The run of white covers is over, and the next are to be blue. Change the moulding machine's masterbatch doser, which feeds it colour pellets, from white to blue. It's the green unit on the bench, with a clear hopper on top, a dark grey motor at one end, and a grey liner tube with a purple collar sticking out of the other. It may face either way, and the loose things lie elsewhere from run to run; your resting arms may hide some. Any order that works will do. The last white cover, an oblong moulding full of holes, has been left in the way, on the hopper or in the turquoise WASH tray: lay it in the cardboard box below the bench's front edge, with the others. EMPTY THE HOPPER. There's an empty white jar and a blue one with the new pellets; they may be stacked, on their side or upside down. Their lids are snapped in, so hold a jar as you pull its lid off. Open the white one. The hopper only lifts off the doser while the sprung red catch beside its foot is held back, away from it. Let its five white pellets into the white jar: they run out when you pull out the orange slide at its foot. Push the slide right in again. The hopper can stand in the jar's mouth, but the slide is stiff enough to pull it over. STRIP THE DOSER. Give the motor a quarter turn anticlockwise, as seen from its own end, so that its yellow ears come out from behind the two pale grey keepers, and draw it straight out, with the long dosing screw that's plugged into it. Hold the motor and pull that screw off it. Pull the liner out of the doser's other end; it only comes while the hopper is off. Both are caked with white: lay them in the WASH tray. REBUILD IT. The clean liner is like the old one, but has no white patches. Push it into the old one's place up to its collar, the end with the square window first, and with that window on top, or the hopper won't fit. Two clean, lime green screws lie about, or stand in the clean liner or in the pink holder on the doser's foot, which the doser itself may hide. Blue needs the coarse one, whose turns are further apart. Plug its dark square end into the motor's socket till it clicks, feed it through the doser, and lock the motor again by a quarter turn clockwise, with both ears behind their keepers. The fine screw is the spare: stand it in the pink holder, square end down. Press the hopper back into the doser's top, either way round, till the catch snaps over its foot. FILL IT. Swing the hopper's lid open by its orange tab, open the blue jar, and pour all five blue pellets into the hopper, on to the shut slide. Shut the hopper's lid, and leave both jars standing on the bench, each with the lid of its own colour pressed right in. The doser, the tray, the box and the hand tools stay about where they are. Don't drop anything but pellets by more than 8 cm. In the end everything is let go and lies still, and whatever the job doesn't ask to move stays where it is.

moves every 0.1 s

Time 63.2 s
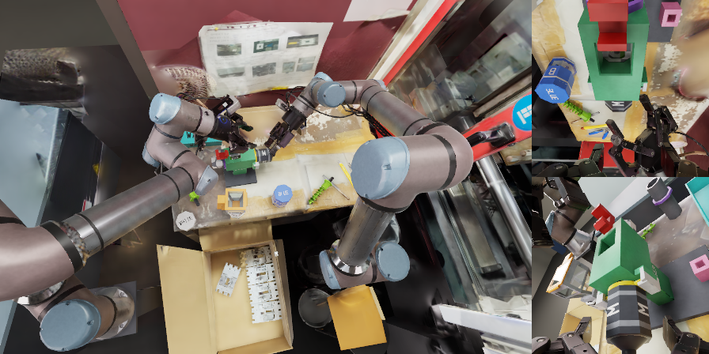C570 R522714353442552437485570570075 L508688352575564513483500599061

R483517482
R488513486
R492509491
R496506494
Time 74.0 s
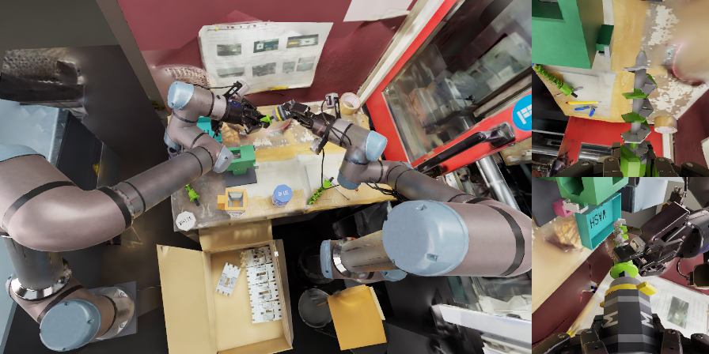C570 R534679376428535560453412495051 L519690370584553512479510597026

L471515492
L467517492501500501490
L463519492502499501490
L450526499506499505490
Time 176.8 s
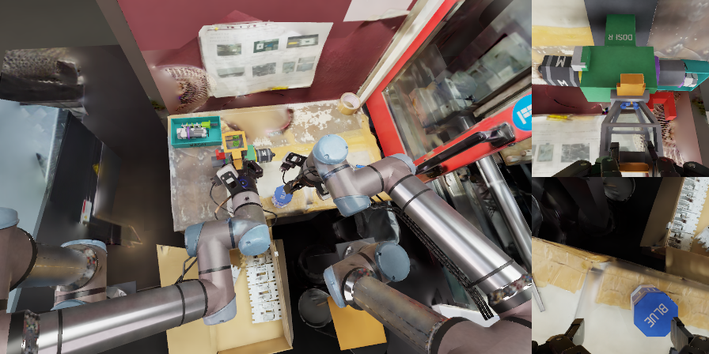C570 R551710317500600502409500458088 L494685334483541590402500481029

L500505501
L500504500
L500504500
L500504500
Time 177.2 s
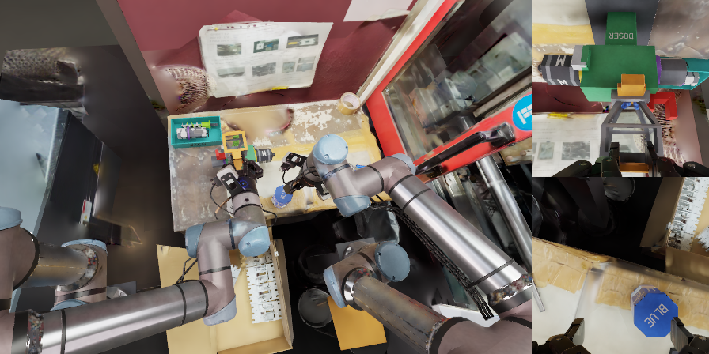C570 R551710317500600501409500458088 L494685334483539590402501482029

L500503500
L500503500
L500503500
L500503500
L500503500
L500504500
L500504500
L500502500500500500522
L500500499500500500522
L500500499500500500522
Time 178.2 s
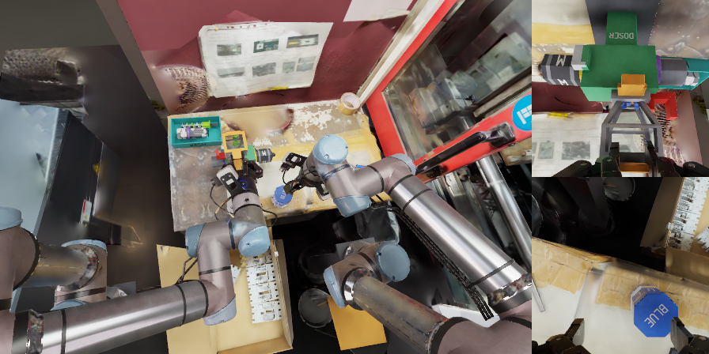C570 R551710317500600501409500458088 L494685334483539590402501481032

L500500500500500500522
L501498495500500500515
L502495491
L504491480
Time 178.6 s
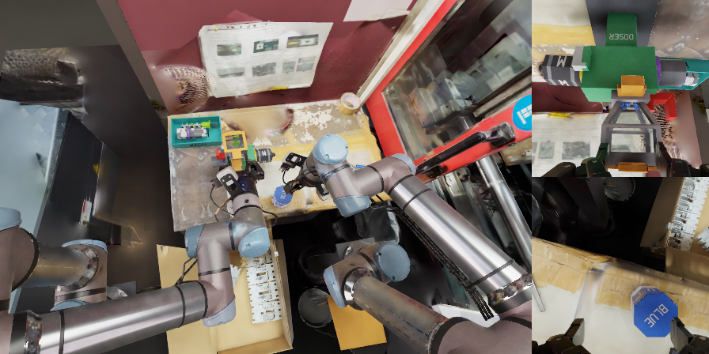C570 R551710317500600501409500458088 L494685333483539591402501481050

L506487471
L506486470
L506486472
L504490480
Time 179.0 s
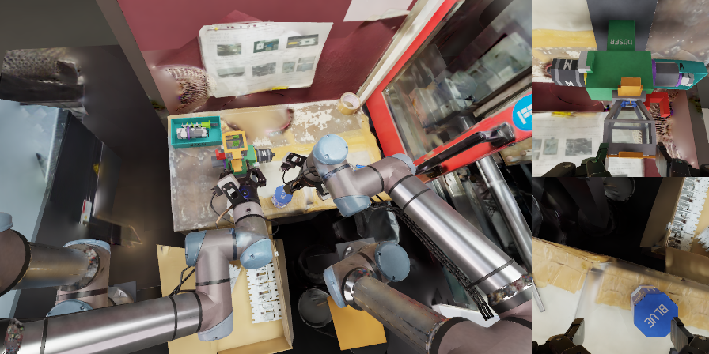C570 R551710317500600501409500458088 L495682327483539591402501482050

L503494487
L502496493
L501498496
L501499498
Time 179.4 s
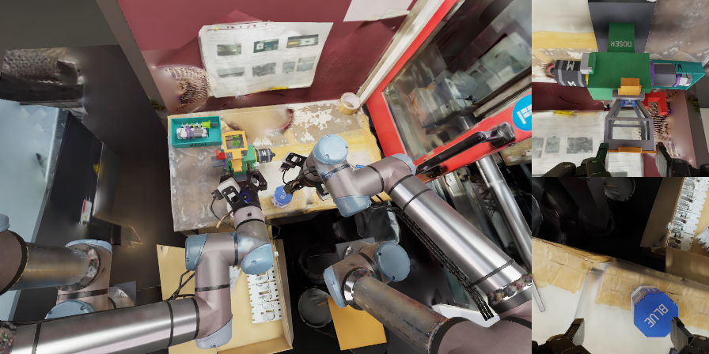C570 R551710317500600501409500458088 L495681324483539591402501482050

hold
hold
hold
hold
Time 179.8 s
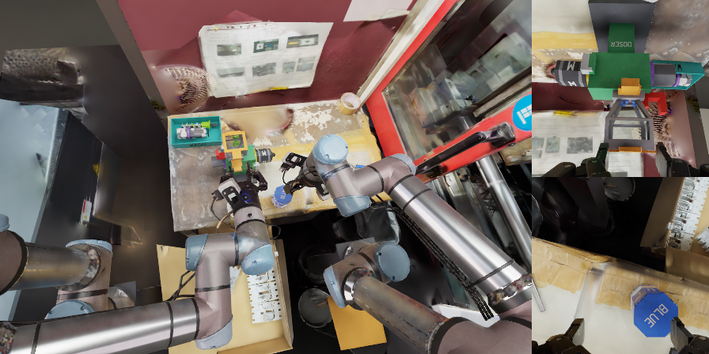C570 R551710317500600501409500458088 L496681324483539591402501481050

hold
hold
hold
hold
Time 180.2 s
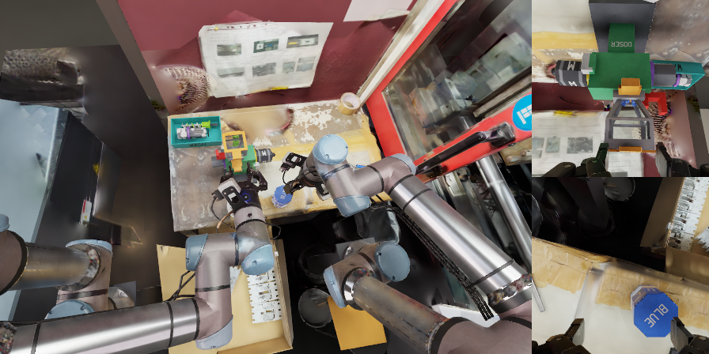C570 R551710317500600501409500458088 L496680324483539590402501481050

hold
hold
hold
hold
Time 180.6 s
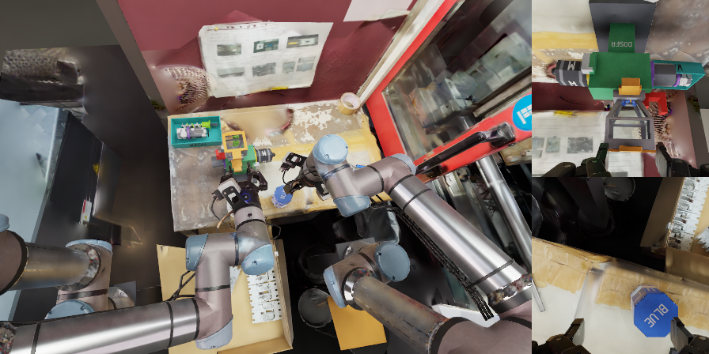C570 R551710317500600501409500458088 L496680324483539590402501482050

hold
hold
hold
hold
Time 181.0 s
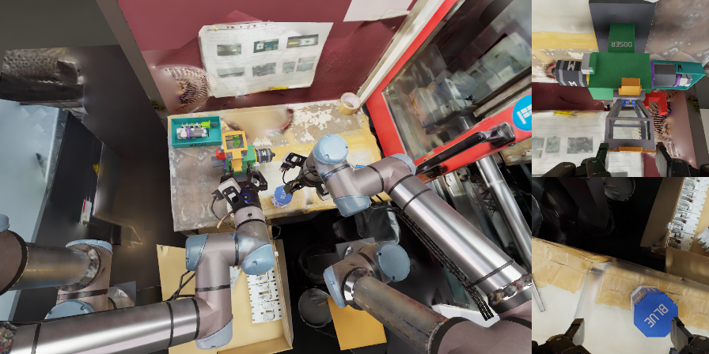C570 R551710317500600501409500458088 L496680324483539590402501481050

done
